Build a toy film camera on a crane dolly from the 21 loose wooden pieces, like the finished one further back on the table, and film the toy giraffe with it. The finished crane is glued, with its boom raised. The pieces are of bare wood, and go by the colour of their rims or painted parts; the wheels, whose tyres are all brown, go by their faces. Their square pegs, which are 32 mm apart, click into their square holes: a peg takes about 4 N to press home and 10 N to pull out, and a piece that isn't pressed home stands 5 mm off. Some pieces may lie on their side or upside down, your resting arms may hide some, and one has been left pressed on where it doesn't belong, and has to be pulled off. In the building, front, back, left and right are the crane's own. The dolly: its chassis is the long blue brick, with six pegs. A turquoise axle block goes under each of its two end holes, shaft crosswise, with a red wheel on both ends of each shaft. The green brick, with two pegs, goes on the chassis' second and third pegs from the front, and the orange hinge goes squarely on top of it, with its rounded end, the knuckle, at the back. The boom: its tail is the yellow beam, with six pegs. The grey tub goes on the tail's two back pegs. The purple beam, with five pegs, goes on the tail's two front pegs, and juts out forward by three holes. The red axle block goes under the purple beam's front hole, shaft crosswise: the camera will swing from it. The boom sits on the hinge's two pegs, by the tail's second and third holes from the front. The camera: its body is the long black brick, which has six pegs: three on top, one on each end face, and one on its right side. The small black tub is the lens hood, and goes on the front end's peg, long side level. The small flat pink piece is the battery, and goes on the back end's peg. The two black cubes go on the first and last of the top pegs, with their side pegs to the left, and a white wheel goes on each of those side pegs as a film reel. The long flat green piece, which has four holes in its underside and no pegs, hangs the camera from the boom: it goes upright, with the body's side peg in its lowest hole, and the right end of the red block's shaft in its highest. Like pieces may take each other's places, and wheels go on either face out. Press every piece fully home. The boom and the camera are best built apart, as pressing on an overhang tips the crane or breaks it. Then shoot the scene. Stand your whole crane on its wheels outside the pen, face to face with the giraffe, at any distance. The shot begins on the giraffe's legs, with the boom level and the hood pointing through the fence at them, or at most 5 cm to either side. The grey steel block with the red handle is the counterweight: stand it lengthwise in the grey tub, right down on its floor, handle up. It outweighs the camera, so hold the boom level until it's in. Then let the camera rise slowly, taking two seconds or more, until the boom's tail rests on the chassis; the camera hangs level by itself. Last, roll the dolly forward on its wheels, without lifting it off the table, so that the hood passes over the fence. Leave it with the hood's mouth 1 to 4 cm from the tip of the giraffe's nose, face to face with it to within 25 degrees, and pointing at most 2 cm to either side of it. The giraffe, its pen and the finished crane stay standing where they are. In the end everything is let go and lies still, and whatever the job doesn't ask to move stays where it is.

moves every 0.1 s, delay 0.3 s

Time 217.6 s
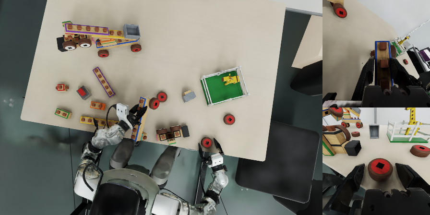C586 R553732229469526591595501532071e541692164 L482705268560538570575443466031e423711215

R500500500500500500460
R500500500500500500460
R500500500500500500460
R499486501 L502497500499506496490
R498473502501498499490 L505494501497512492490
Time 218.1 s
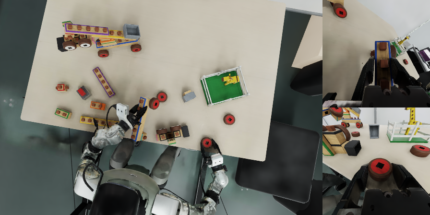C586 R553732229469526591595501532051e542691163 L482705268560538570575443466031e423710215

R491461508503494498490 L506494501496514490490
R487456516507491498490 L507492501496514489490
R485459517507490498490 L505492500496513490490
R481465520508488497490 L505491501496513490490
R477469522508487496490 L505490500496513489490
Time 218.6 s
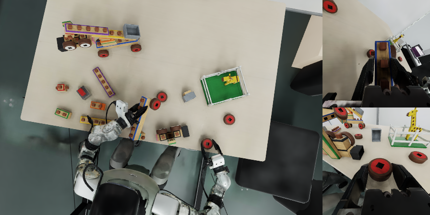C586 R551723230464527589592497539051e544685161 L483703269573534560564435459031e420708217

R478476521507488495490 L505492500497512490490
R474483521506487494490 L504492500497512491490
R471487524506486494490 L505491500497513491490e506497510
R471491522505486495490 L504491501497512491490e508498510
R471496522504487495490 L504491501497512490490
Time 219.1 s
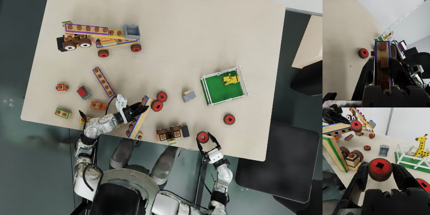C586 R542711238449520584584488553051e547681165 L485701269586526543546425452031e419706220

R469499523504487495490 L502493502497511491490
R469499523504486495490 L503492501497511491490
R469501522504487495490 L503492501497511492490
R470502523504487494490 L503492500497512492490
R470502524504487494490 L503493500497512492490
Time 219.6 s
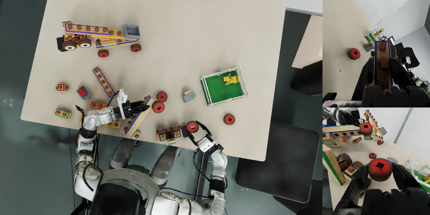C586 R528707250434517573569476568051e548685174 L487698269595515526527418450031e421704225

R470502524504487494490 L503493500497512491490e508491513
R470502524504487494490 L504493500497512491490e509490514
R470502524505487494490 L503492500497512491490
R471502524505487494490e483510538 L503492501497512492490
R473501522505488494490 L502494500497511493490
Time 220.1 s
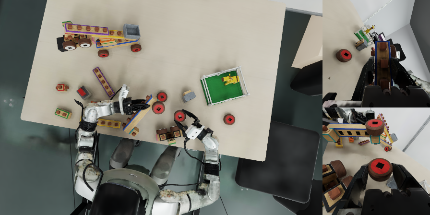C586 R514707261422517560553466578051e545690188 L489695269600503509507413451031e422700230

R477499520504489495490 L502495500498509494490
R483497517504491496490 L501495500498508494490
R488498510503494497490 L501494501499505496490
R490494505503496498490 L500495502500502498490
R490489503503496498490 L500495501
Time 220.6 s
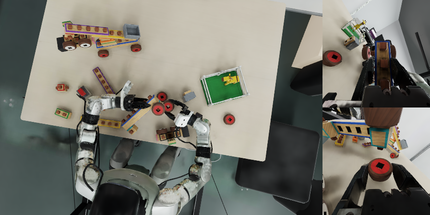C586 R503708270414520547536459584051e539693202 L490694269599492493490411455031e425695235

R488485504504495499490 L500494501
R488485503504495499490 L500494501
R489486502503496499490 L500494501
R489487502503496499490 L501494501
R490486503504496499490 L500496501
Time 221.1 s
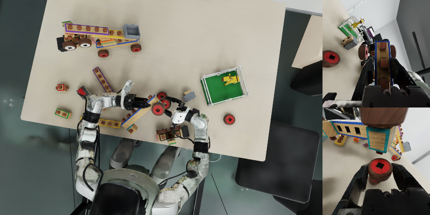C586 R500707271413522544531456584051e537692206 L490694269599491492489411456031e426694236

R491486503504497499490 L500497500
R492489502503497500490
R494491501502498500490
R496491502503499500490
R496491502
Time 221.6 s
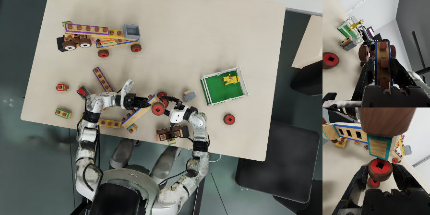C586 R498705271411523541528455585051e537692207 L490693269599491492488412455031e426694237

R497491502503499500490
R497493502
R498494501
R499496501
R499497500
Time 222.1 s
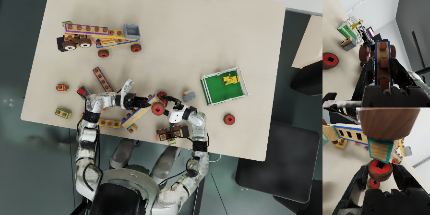C586 R497704272411522541527454585051e537691207 L490692269599490492488412455031e426694237

R500498500
hold
hold
hold
R498498500501499502490
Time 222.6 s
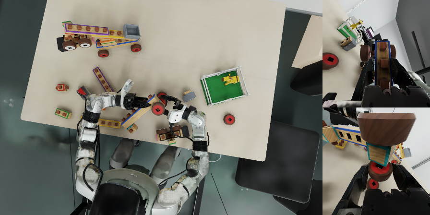C586 R497703272411522540527453584051e536691208 L490692269599490492488412455031e426694237

R497497500501499503490
R497497500
R498496499
R499495498
R499495498
R500497499
R500498500
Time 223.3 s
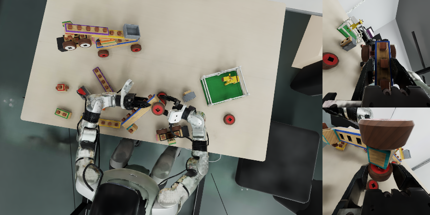C586 R496702271410520539526453584051e536691208 L490692269599490492488412455031e426694237

hold
hold
R499493499501500502490 L500506502500499503490
R497488498502499502490 L499511504500498505490
R496480497505498502490 L499522507500496511490
R494476497507498502490 L498531509500494515490
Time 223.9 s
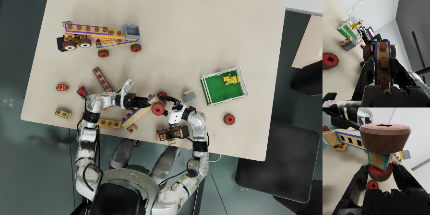C586 R496701271410519540527453584051e537691207 L490692269599490492488412455031e426694237

R494476498508498503490 L498531509499494515490
R494478499508498505490 L498528508499494514490
R493477499509497508490 L497528509499494514490
R493477499509497506490 L497527508499494513490
R493478499509497504490 L496528508499495513490
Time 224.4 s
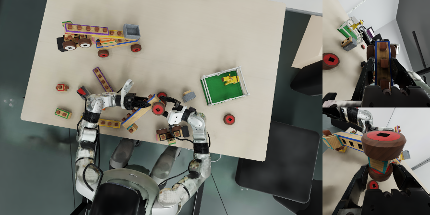C586 R496700270411521540527454584051e538691206 L491693269599491492489412454031e426694237

R494482499507497502490 L497521506499496509490
R495487499506497501490 L497517505498497506490
R496490500504497501490 L497512504499498504490
R496490500504497501490 L498513503499498505490
R497493500503498501490 L498512503499498504490
